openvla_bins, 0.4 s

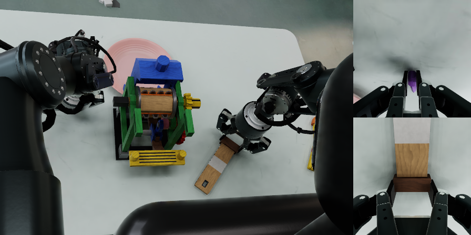R 142 65 1002, -25 42 87, -81 -59 6, 50. L -249 -25 918, -32 21 92, -94 8 -34, 17. Camera 857, 27 -45 -85

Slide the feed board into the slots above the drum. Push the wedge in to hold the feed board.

129 126 121 128 127 128 99 130 125 120 127 128 128 6
